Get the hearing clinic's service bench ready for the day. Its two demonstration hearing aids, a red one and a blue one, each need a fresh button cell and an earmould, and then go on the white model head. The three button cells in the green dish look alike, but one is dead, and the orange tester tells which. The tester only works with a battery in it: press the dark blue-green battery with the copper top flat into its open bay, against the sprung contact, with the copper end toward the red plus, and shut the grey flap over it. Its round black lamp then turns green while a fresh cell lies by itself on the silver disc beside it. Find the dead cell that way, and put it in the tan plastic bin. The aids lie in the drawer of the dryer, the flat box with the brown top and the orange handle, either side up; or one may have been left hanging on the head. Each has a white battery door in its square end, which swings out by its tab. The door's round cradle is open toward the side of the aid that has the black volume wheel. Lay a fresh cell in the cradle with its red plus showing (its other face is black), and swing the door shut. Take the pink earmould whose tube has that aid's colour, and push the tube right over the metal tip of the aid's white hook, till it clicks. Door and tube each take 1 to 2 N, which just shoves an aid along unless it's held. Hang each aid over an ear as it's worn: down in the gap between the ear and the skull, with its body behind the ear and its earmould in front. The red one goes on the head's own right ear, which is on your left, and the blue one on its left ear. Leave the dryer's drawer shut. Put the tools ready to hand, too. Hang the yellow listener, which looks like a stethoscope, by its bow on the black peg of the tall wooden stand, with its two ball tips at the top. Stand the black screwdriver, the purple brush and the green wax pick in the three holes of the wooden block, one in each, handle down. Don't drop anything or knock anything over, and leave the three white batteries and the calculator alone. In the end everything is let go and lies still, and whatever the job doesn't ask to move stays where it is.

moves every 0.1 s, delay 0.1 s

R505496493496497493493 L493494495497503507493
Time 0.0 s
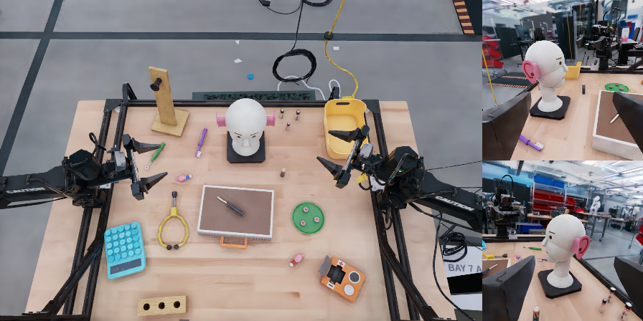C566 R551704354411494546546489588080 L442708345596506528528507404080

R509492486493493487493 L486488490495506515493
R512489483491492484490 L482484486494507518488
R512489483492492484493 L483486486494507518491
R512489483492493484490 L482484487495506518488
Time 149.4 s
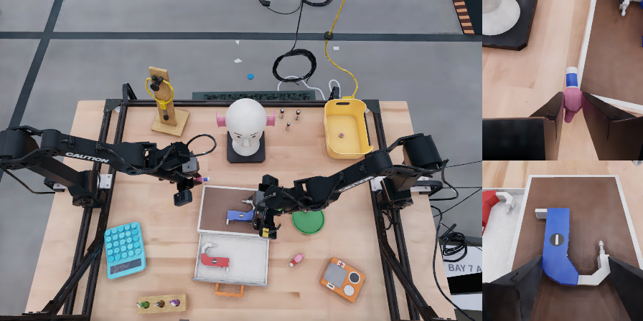C566 R500745317429570508510500599064 L466738340556583505512499401017

L525500484501508500490
L532499479500510499490
L520499487500506499490
L516503489500505500490
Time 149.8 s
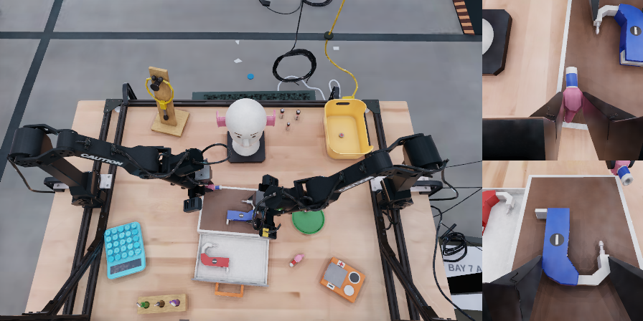C566 R500745317429570508510500599064 L475739334556583500501499400017

L517505488500505500490
L518506487500505499490
L515505490500504499490
L512504491501504499490
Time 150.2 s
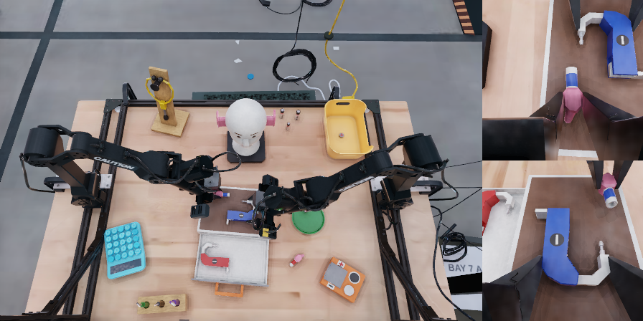C566 R500745317429570508510500599064 L481742329556583497495499400017

L509502493501503500490
L508502496
L507502499
L506502500
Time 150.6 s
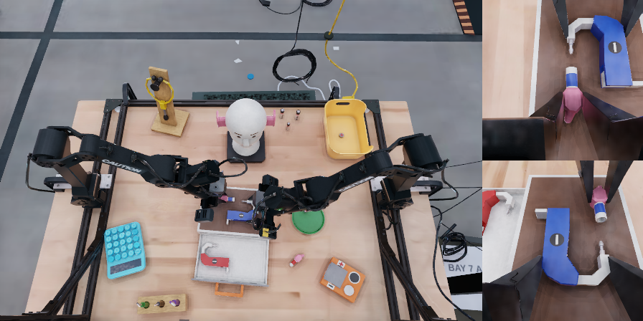C566 R500745317429570508510500599064 L484743327555583495492500400017

L506502499
L505502500
L505502500
L505502499
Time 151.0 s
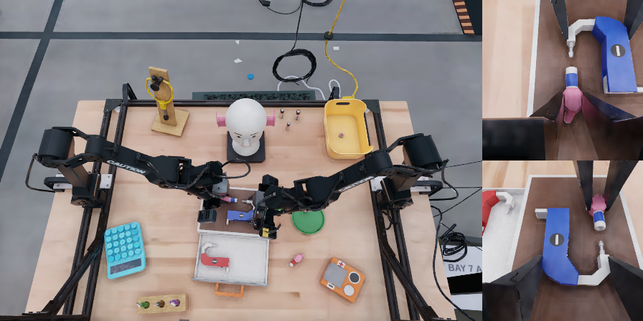C566 R500745317429570508510500599064 L486744327555583495492500400017

L504500499
L502499501
L501499501
hold
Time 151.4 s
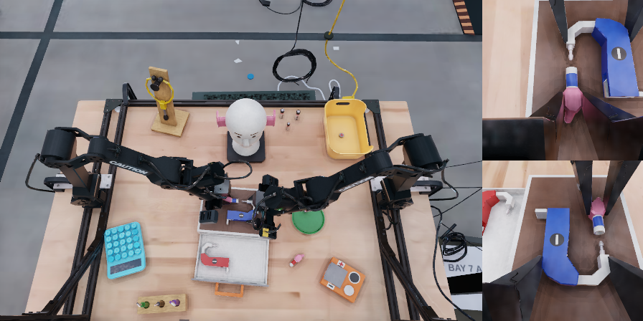C566 R500745317429570508510500599064 L487744327556583495492500400017

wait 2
L502500500
L503500499
L504500499500501499490
L504500500
L505500500
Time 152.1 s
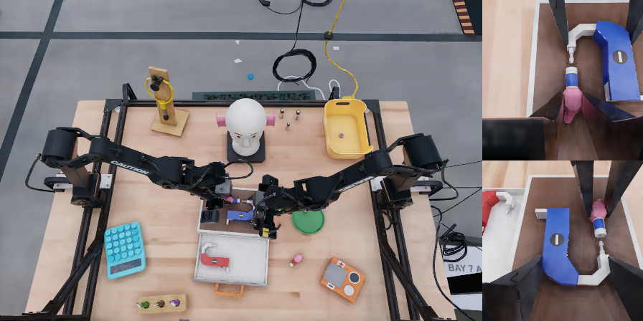C566 R500745317429570508510500599064 L488744327556583495492500400017

L506499500
L505499500
L505500499
L504500499
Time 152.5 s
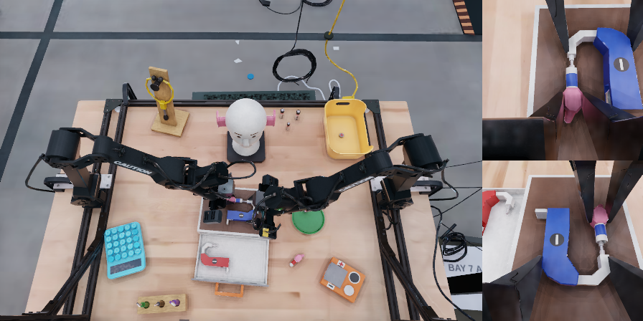C566 R500745317429570508510500599064 L490745327556583495492500400017

L504499500
L505499500
L505499499
L505499499
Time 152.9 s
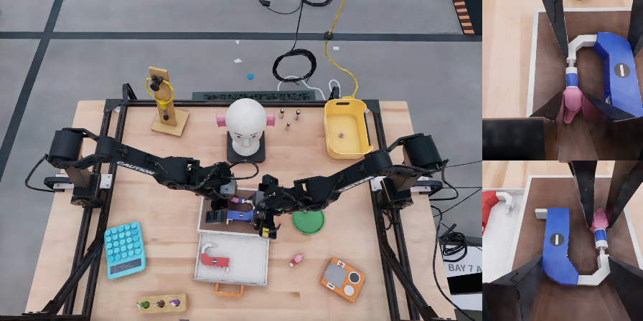C566 R500745318429570508511500599064 L491745327556583495491500400017

L506499500
L506499500
L506499499
L506499499
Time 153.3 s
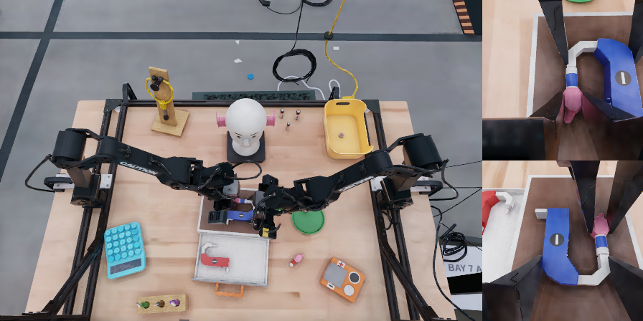C566 R500745318429570508511499599064 L493745326556583495491500400017

L506498500
L500500500
L500500500
hold
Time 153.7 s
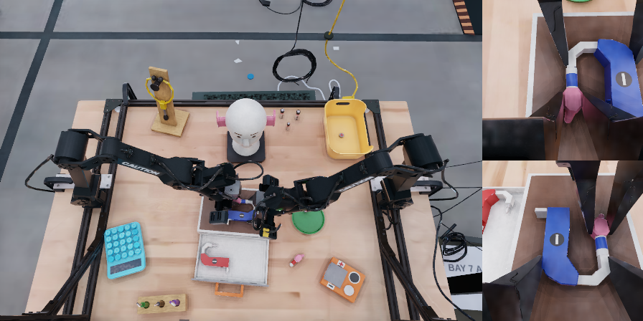C566 R500745317429570508511500599064 L494745326556583495491500400017

L502498500
hold
hold
L501499500500500500515
L501499500500500500515
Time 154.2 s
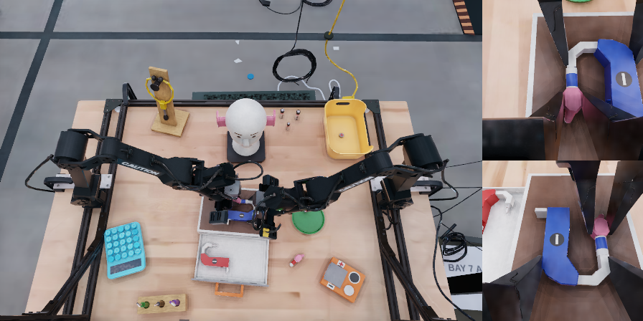C566 R500745317429570508511500599064 L494745326555583495491500400018

L502499500500500500513
hold
hold
hold
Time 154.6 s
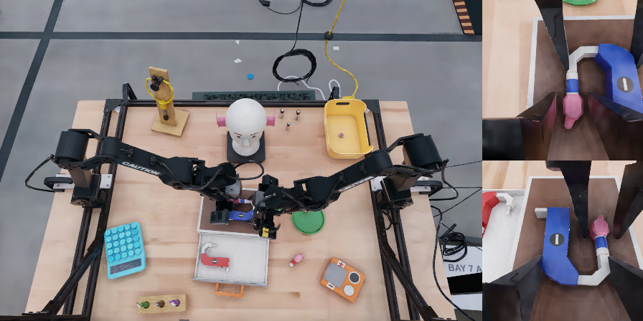C566 R500745317429570508511500599064 L494745326556583495491500400031

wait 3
L493489501
L484480501
L475477502
L470480502
L478488501
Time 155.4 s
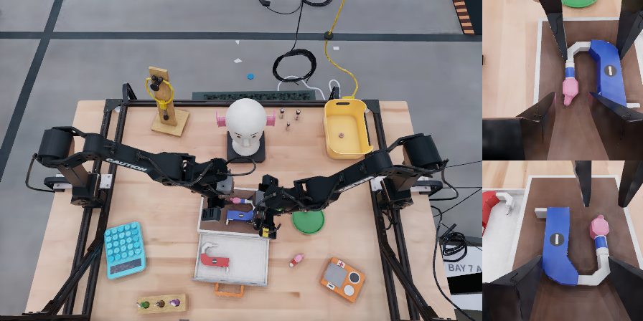C566 R500745317429570508511500599064 L486736327556583495492500400031

R502491500 L478490496
R505482500 L473487492
R505481500 L474489492
R506478504498502500490 L482491483501499499514
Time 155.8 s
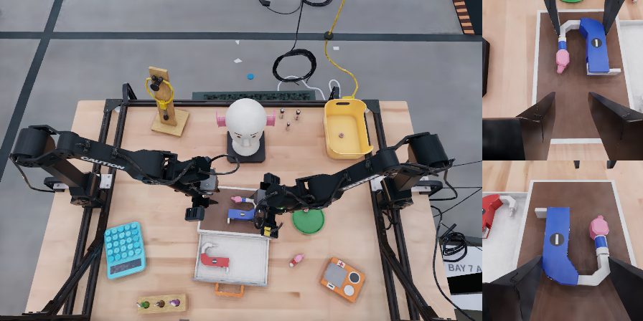C566 R501740318429570508511500599064 L476732325556583495491500400031

R509473508496504500490 L488491472501499498514
R510470510495505500490 L490491468501500497509
R511469511494506499490 L490497468500500496513
R511468513493507499490 L489505467500500496512
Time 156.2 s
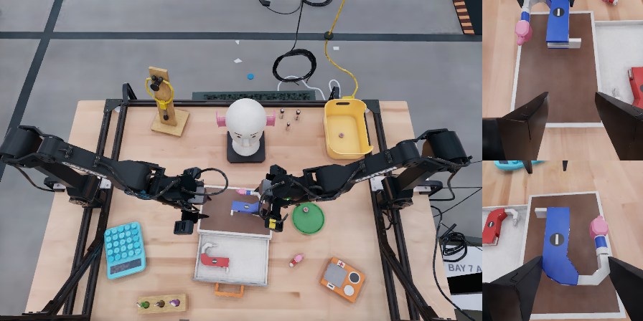C566 R504731321430571508516504599064 L472729315558581496491502400047

R512468514493507499490 L490508465499500496507
R507480509496504500490 L494504479
R507480509495504500490 L494509481499499497511
R509475513493506499490 L493516477499499496511
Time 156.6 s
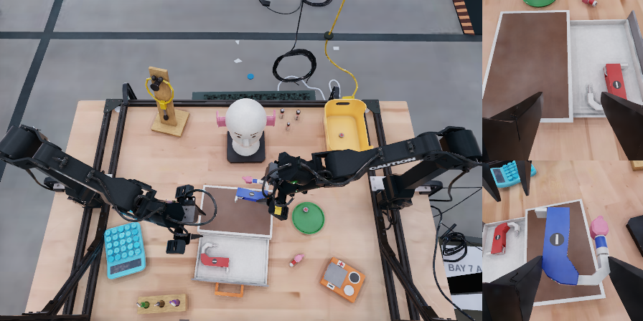C566 R508720326431572508524512596064 L469731303563578496491502400060

R511468516491508499490 L491521470499500496507
R507480509495505500490 L495513483
R507481511495505500490 L495516485499500497512
R509477515493507500490 L495522481498500496512
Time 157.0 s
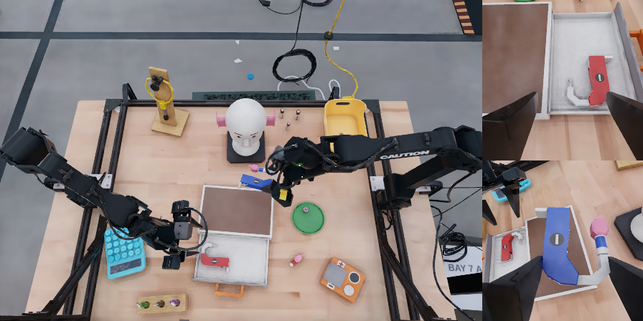C566 R512710331433574508533520592064 L466738294566575495491501400071

R510469519491509500490 L492527475497500496507
R506482510494505500490 L496515485498500497500
R506482512493505500490 L498506495
R508478518491508499490
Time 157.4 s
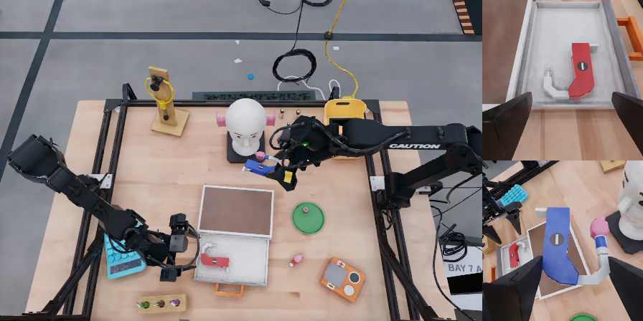C566 R515701337434575507542529586064 L465745288570571493491498400078

R508476518491508500490
R507477519490509500490
R507477523489511500490
R506482518492508500490
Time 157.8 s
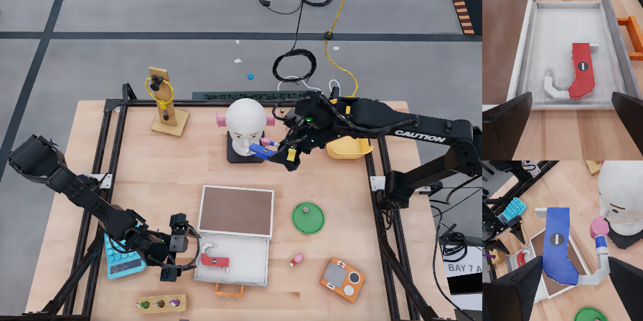C566 R518691346435576506554541574064 L465745288570571493491499400078

R502493507481521501490
R500500501467535502490
R500500500459544502490
R500501500460543502490
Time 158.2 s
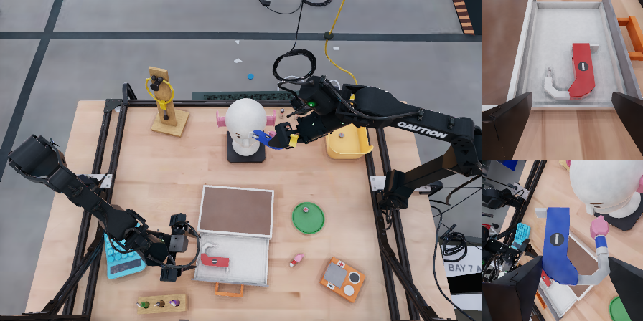C566 R518690348436576504575561526064 L465745288570571493491499400078

R500499500461543502490
R500500500460543502490
R500499500460543502490
R500500499460543502490
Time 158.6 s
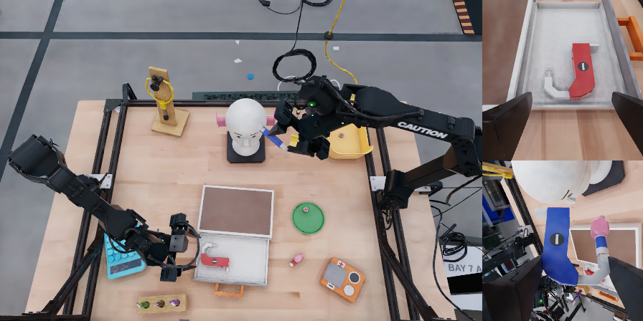C566 R519690348436577502569558457064 L465745288570571493491499400078

R502493511472531502490
R504486522482519501490
R503485527488511501490
R502488527488511501490
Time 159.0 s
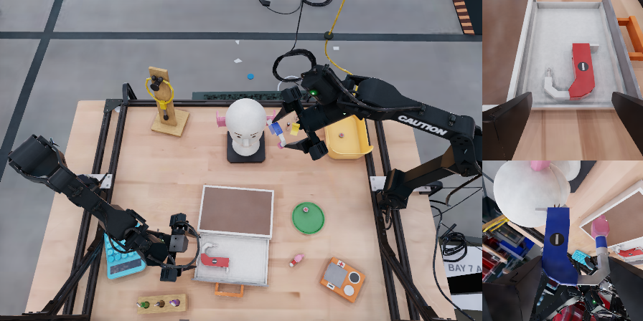C566 R520686355435576500541535416064 L465745288570571493491499400078

R501493527488512501490
R500495528488512502490
R498499527487512502490
R496502528487512502490
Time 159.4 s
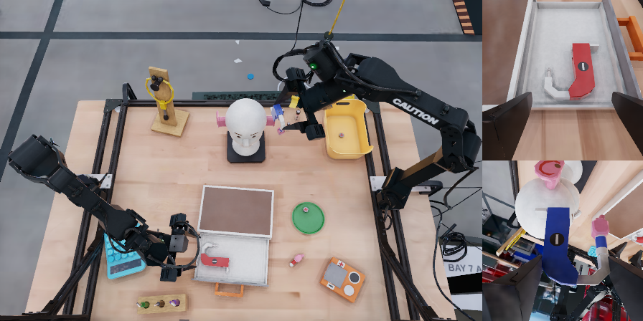C566 R520684366433575498525520405064 L465745288570571493491499400078

R495504526489511503490
R495506523490510502490
R496505518492507502490
R496506514494505501490
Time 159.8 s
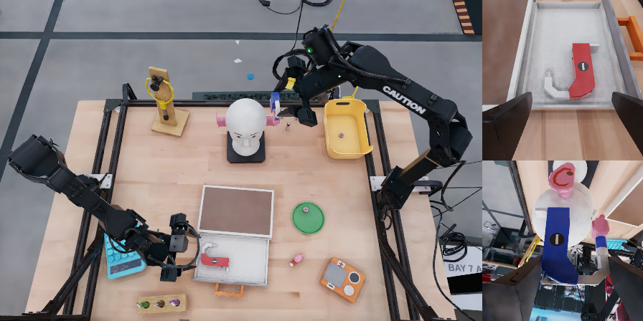C566 R518686374431573498512508401064 L465745288570571493491499400078

R496505511496504502490
R497505509496504501490
R498504507497503501490
R498504506497503500490
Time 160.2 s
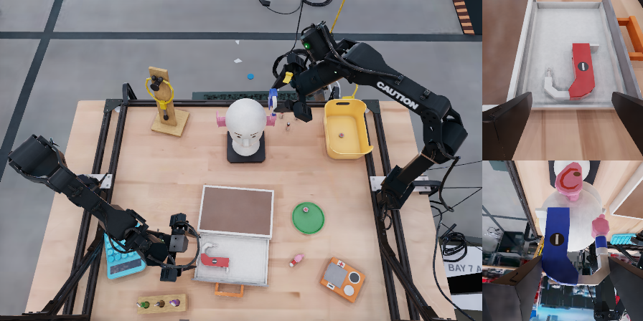C566 R517688379430571497506502400064 L465745288570571493491499400078

R498503505498502501490
R498503504498502501490
R498503504
R498502504498502500490
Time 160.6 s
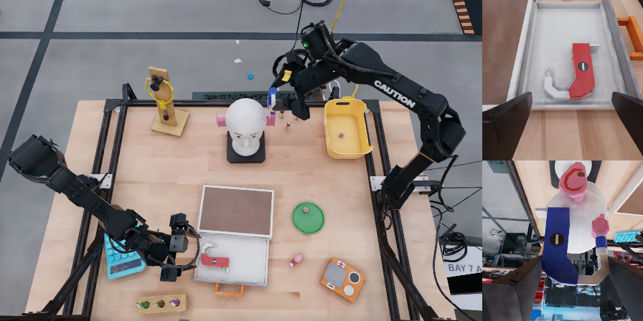C566 R516690381429571497503499400064 L465745288570571493491499400078

R498502503
R499501502
hold
hold
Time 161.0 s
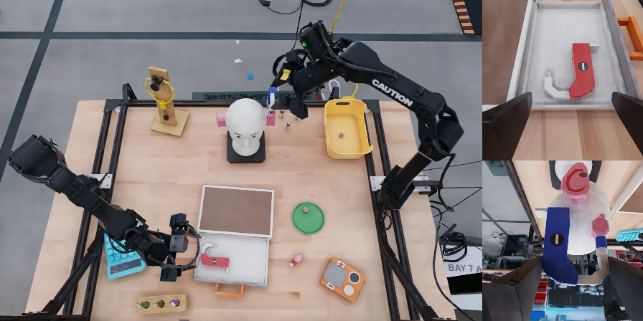C566 R516690381429571497501498400064 L465745288570571493491499400078

hold
R500501500
R500504500
R500506500500499499490
R500505499
R500504500500499500490
R500505500
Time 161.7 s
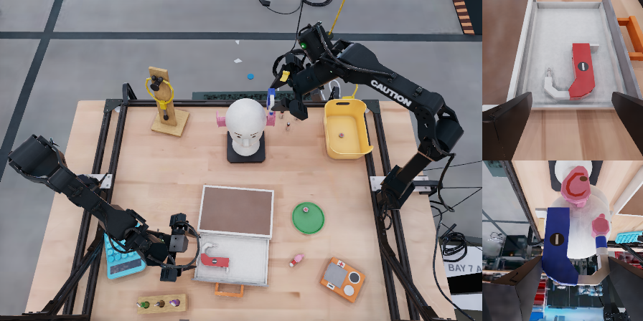C566 R516692381430571497502498400064 L465745288570571493491499400078

R500505500
R500505500500499499490
R500504500
R500504500
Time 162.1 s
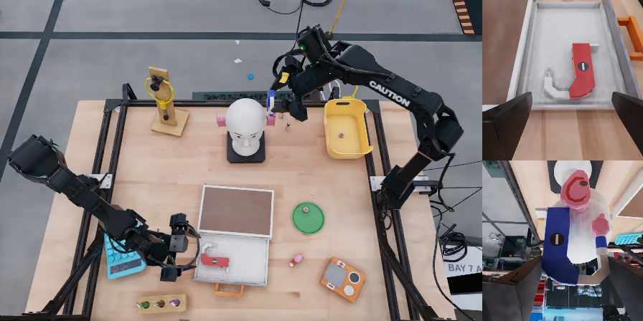C566 R516694381430571496503497400064 L465745288570571493491499400078

R500505499
R500505500
R500504500
R500504500
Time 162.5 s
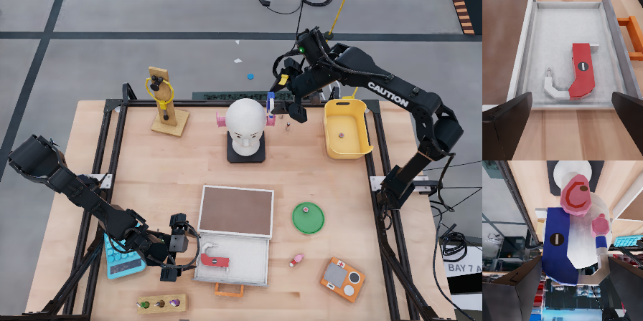C566 R516696381430572496504498400064 L465745288570571493491499400078

R500505500
R500505500
R500502500
hold
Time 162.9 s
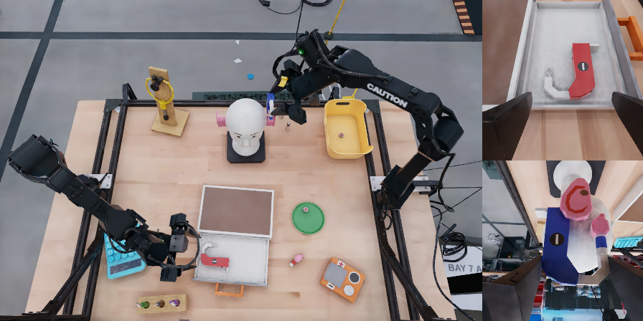C566 R516698381430572496504498400064 L465745288570571493491499400078

hold
hold
R500508500
R500517500
R500523500
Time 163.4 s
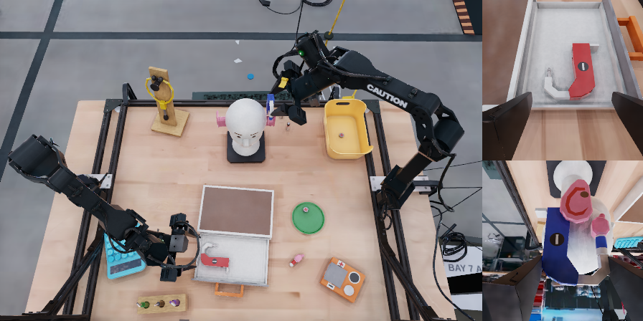C566 R516701381430572496504498400064 L465745288570571493491499400078

R500522500
R500519501498500501490
R500517500496500500490
R500513500494500500490
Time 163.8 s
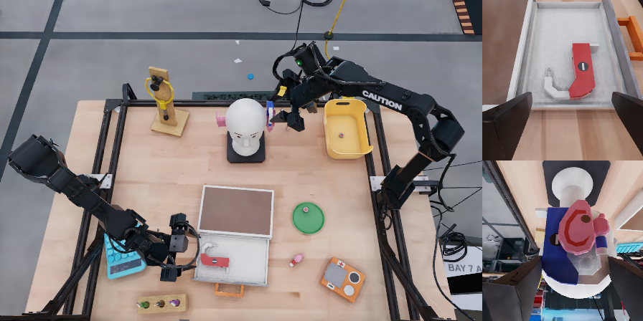C566 R516708381430571494504495400064 L465745288570571493491499400078

R500511500492500500490
R500511501491500500490
R500511501491500499490
R500510500492500499490
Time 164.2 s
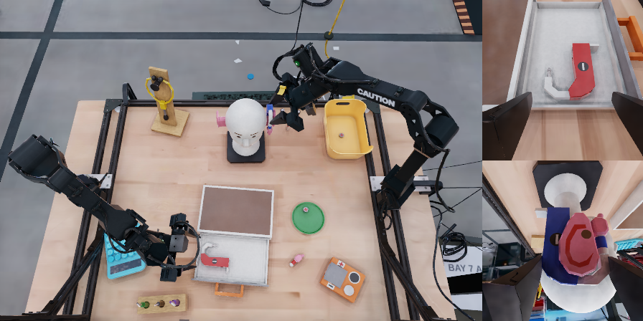C566 R516713381430570486504484401064 L465745288570571493491499400078

R500509500492500500490
R500506500495500500490
hold
R500500500500500500514
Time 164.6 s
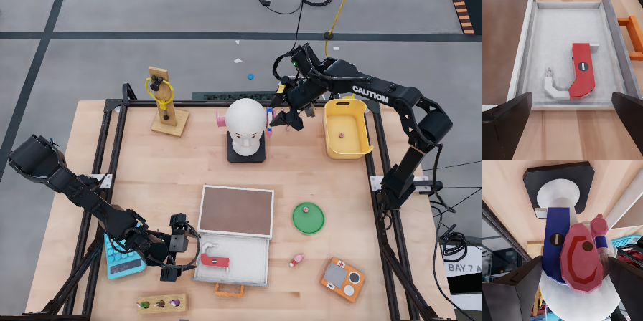C566 R516715381430569481503477403064 L465745288570571493491499400078

R500499500500500500514
R500500500500500500513
hold
hold
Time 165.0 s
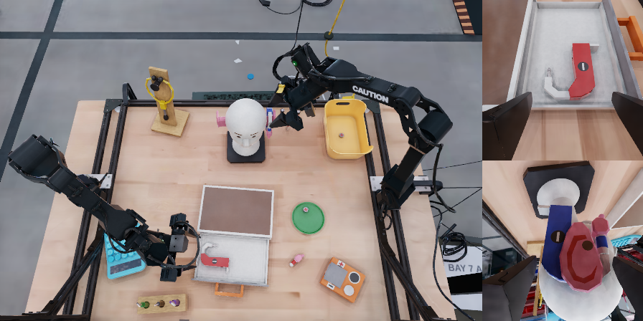C566 R516715381430569481504477403077 L465745288570571493491499400078

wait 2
R505495500
R511489500
R512483500
R511480500
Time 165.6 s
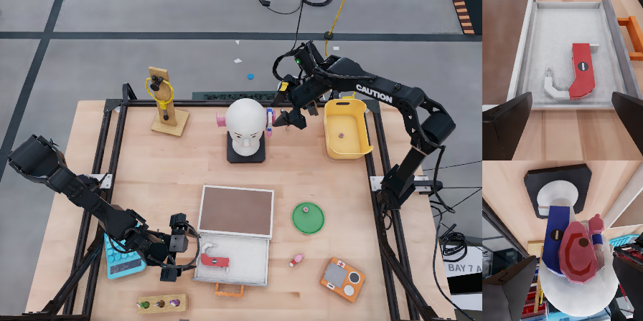C566 R520712381430569481503477403077 L465745288570571493491499400078

R508476500
R505473500
R502483500
R501494500
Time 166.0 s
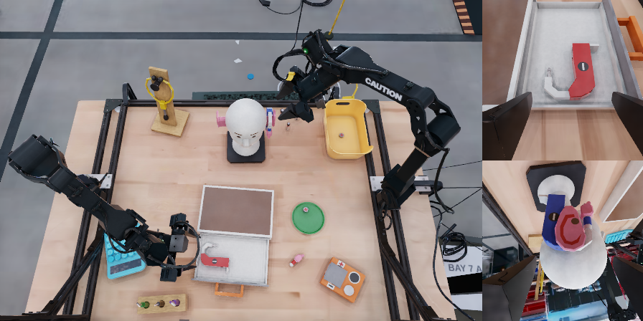C566 R522703381430569482503477403077 L465745288570571493491499400078

hold
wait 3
L502501500500499504500
L503501500500499508500
L504501499501500508500
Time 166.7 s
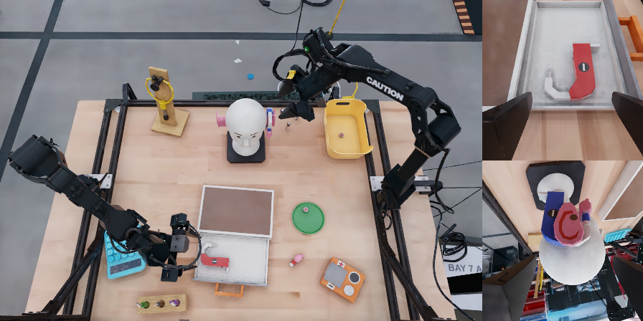C566 R522703381430569481503477403077 L465745288566575494493499400078

L502501499501500505500
hold
hold
hold
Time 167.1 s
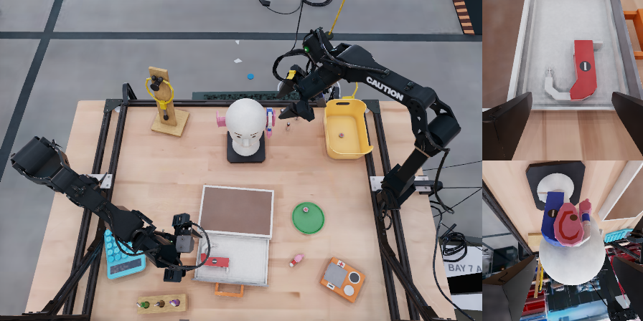C566 R522703381430569481503477403077 L466745288563578495493499400078

hold
L505506499
L510511499
L510511499
L509508499
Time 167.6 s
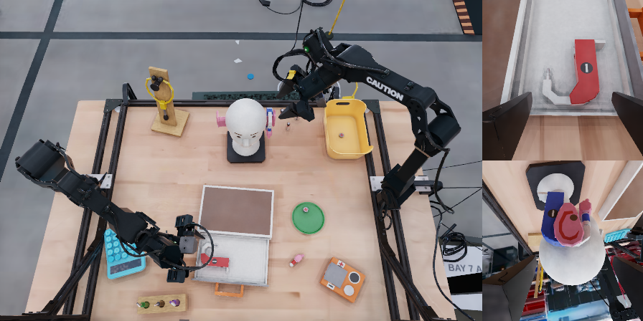C566 R522703381430569481503477403077 L469748288563578495493499400078

L507507499499500499500
L506506499
L504505500
L504504500
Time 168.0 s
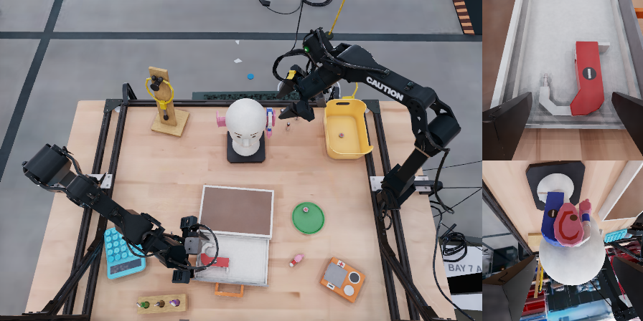C566 R522703381430569481503477403077 L471751287563577494493498400078

L504503500
L504504499
L504503499
L502503499
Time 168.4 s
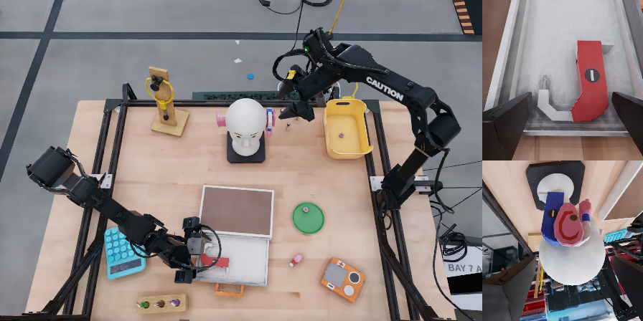C566 R522703381430569481503477403077 L472753287563577494493498400078

L501501500500501500460
L501500500500501500460
L500500501501500500460
L500500500500500500460
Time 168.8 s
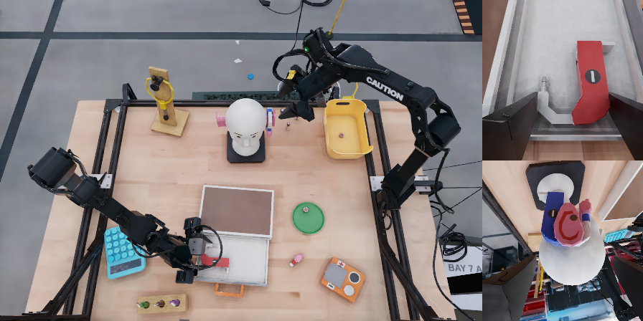C566 R522703381430569481503477403077 L473753287563577494492498400064

L500500500500500500460
L500500500500500500460
hold
hold
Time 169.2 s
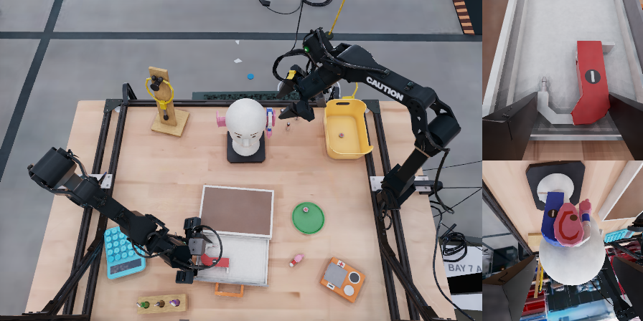C566 R522703381430569481503477403077 L473753287563577494492498400064

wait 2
R494496487504495498493 L500486502
R489491474508491496493 L501473503
R490491476507493497495 L502476502
R492493481506494498491 L504478510
R491496479507493497491 L506476520500500501490
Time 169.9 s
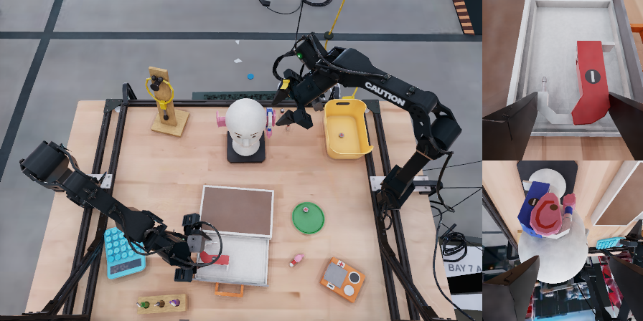C566 R518700373435574481512485402068 L473744289563577494493499400064

R490495476508492497495 L509473523
R490497477509493497491 L509479525
R490500476509493498492 L510484529501500501490
R489500474509492498495 L512485533
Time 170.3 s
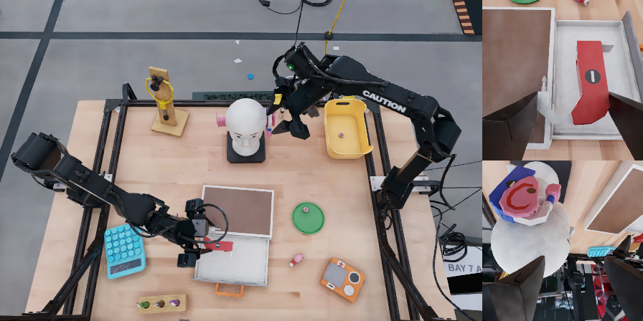C566 R514699363440578483522496403055 L477736300562578495493499400064

R494500485505495499500 L507490519
R494501486505496499492 L507500519
R492504481507494499492 L509507526
R490505475509492498495 L513509535500500499490
